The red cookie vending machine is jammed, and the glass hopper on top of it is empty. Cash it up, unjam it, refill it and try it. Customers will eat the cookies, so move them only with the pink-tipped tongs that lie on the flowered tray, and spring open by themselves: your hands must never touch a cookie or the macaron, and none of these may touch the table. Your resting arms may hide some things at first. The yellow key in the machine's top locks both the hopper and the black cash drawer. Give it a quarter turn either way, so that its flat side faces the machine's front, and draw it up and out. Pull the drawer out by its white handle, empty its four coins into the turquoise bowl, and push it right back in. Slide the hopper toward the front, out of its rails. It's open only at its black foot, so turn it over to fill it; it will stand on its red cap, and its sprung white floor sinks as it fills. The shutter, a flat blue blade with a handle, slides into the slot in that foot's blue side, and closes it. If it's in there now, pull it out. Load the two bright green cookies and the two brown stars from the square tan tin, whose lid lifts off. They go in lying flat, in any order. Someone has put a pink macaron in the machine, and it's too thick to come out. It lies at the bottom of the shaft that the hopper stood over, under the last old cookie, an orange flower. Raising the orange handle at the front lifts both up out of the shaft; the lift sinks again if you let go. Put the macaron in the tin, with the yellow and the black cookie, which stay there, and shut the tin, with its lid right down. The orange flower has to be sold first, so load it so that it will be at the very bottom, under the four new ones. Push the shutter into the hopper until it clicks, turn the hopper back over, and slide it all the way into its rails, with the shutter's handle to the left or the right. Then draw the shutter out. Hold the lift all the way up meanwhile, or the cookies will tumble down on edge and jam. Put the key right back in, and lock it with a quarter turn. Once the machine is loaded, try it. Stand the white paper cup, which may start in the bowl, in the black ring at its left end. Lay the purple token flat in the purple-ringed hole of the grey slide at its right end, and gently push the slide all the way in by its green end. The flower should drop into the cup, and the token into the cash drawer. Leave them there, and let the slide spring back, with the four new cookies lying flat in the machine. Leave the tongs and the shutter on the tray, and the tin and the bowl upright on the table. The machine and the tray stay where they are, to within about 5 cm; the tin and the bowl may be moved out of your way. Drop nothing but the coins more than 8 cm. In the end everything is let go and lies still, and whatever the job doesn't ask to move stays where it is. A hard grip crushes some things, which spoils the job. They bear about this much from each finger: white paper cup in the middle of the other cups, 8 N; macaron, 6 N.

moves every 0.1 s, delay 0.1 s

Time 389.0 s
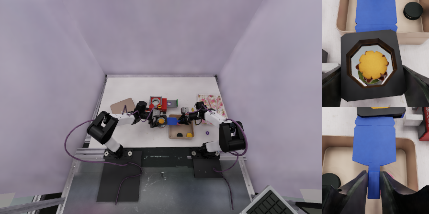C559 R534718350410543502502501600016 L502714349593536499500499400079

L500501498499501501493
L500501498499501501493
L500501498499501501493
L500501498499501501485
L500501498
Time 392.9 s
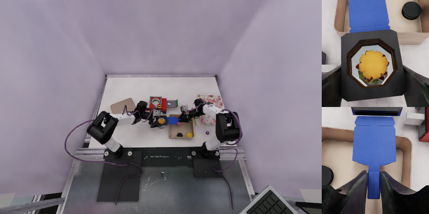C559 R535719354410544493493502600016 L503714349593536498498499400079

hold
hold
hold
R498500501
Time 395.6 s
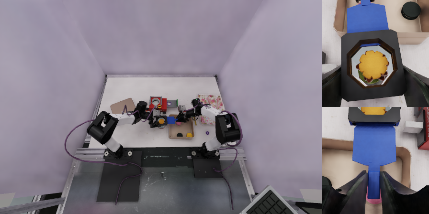C559 R530719354410543493494502600016 L503714349593536498498498400079

R499500501
R496500502
R493500502
R491500502
R490500502
R490500502
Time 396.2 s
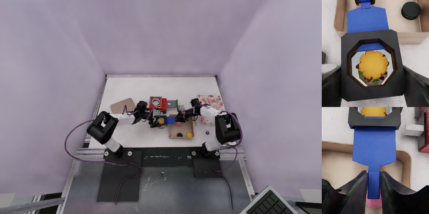C559 R527719353410543492493502600016 L503714349593536498498498400079

R491500502
R491500502
R491501502
R490501502
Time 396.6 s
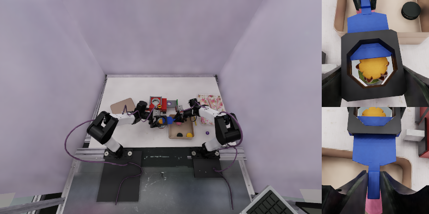C559 R524719353410543492493502600016 L503714349593536498498498400079

R490501502
R490501502
R489501502
R487501502
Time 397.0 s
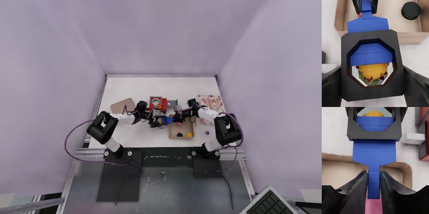C559 R523719353410544493494503600016 L502714349593536498499498400079

R486501502
R485502502
R485502501
R484502501
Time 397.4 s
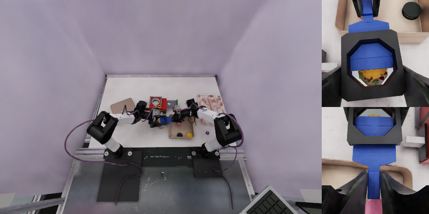C559 R520718353411544494495504600016 L502714349593536498499497400079

R483502501
R482503501 L502501499
R482503500501498502490 L502501499
R484503500 L502501498
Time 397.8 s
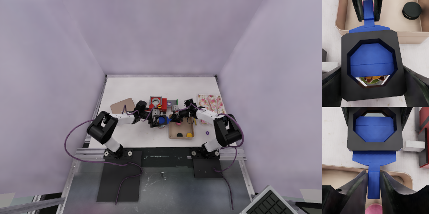C559 R517718353411545494495502600016 L502714349593536498499497400078

R490503500 L502501499
R493503500 L502500499
R494504500 L502500499
R495503500 L502500499
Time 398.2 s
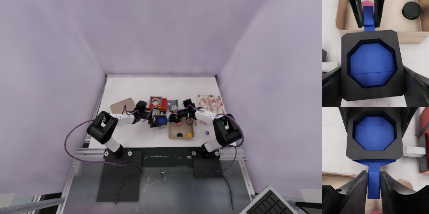C559 R515718353411544495495502600016 L502714349593536498499497400078

R496503500
R497503501
R497503501
R497503501
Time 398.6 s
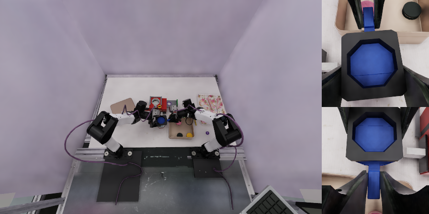C559 R515718353410544494495502600016 L502714349593536498499497400078

R498503500
R498503500
R499503500
R499503500
R499503500
R499503500
R499503500
R499503500
R499503500
R499502500
R500500500
R500500500500499500514
R500500501
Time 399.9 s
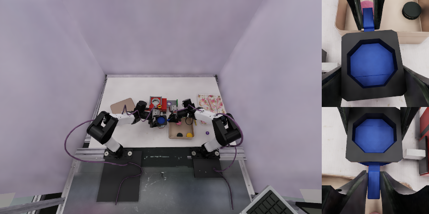C559 R515718353410543494494502600016 L502714349593536498499497400078

R500500500500499500519
R501500501500500500508
R501498501501500500505
R501498501
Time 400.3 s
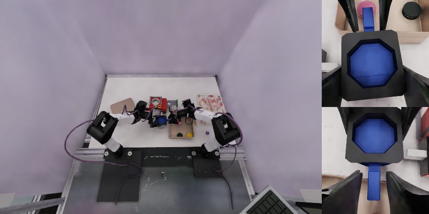C559 R514719353410543493494503600034 L502714349593536498499498400078

R501499500
hold
R501498500500500501513
R500497501500500502513
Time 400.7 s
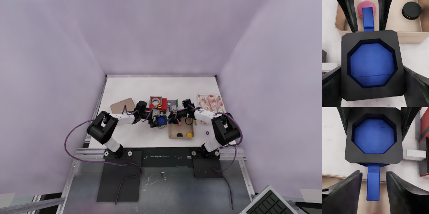C559 R514719353410543493493502600037 L502714349593536498499498400078

R500497500500500503524
R501497501500500504515
R501498501500500504525
R502499501500500504515
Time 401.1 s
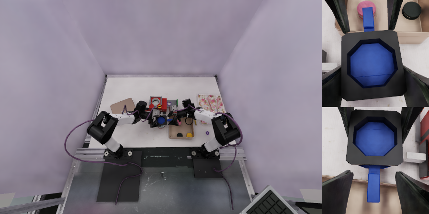C559 R513718353409540492492501600064 L502714349593536498499498400078

R502502499499500504522
R503503500499501503512
R504504500498501502509
R504504501498502501500
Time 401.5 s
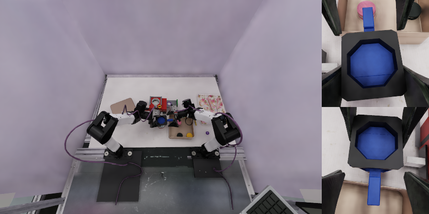C559 R513717352408537491490500600085 L502714349593536498499498400078

R504505501498502500500
R504505500498502500500
R500504500
R497502501
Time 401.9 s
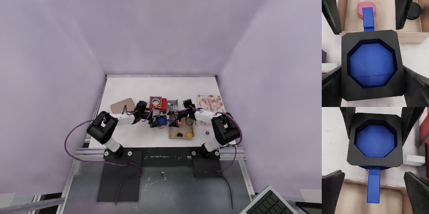C559 R514718352407537492491501600085 L502714349593536498499498400078

R493500501
R491500500
R490500500
R489500499
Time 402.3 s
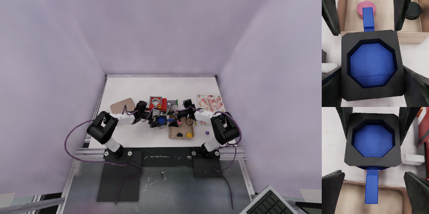C559 R513718353407536492493502600085 L502714349593536498499498400078

R488501498
R489502499
R490503499
R491504500
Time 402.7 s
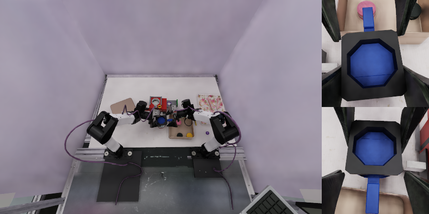C559 R510717352407534491491503600085 L502714349593536498499498400078

R493504500501502497500
R496504501501502497500
R497504501501502497500
R498504502501502497500
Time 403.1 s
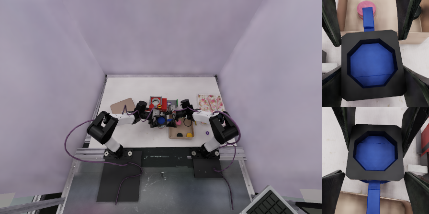C559 R509717352406534491491503600085 L502714349593536498499498400078

R498504501501502497500
R498504501
R499503501
hold
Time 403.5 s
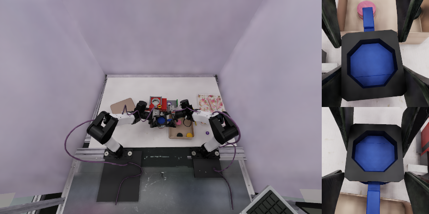C559 R508718352407536492493502600085 L502714349593536498499498400078

hold
hold
hold
hold
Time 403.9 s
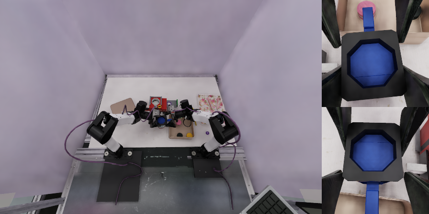C559 R508719353407537493493502600085 L502714349593536498499498400078

L500500500501500500508
hold
hold
hold
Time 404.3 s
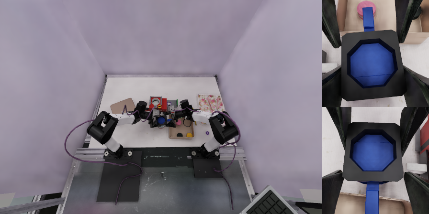C559 R508719352407537493493502600085 L502714349593536498499498400078

hold
L500500500500500500514
L500500500500500500509
L501497501501500499507
L504488507505500496500
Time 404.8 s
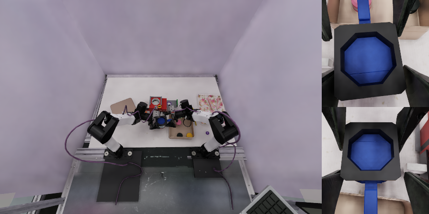C559 R508719352407537493493502600085 L501718347592540497500493400086

L505485509506500495500
L505485509506500495500
L506484510506498495500
L505484511506496495500
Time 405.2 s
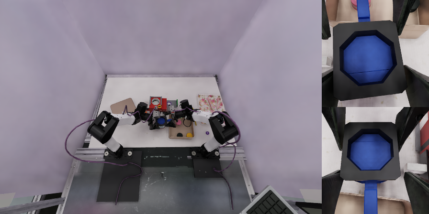C559 R508719352407537493493502600085 L501718347592539497500494400086

L504486511505494496500
L503489509505493497500
L501492506504493498500
L501493504503495498500
